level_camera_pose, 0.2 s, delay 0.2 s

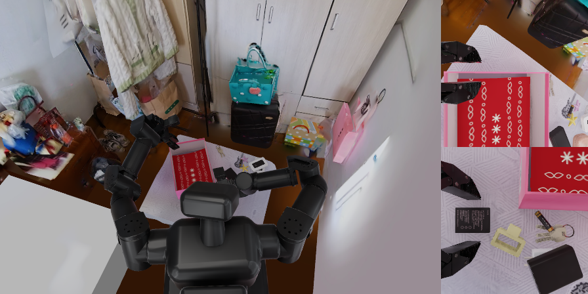R 21 1291 479, -3 99 13, 97 -1 25, 45. L -230 1209 781, 41 90 10, 22 1 -97, 2. Camera 1304, 0 84 54, 100 -1 0
R505823370497599513597499525045 L443802445541590510522501403002

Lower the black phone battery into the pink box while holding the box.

R502805372496598517597499525000 L443802445541590510522501403000
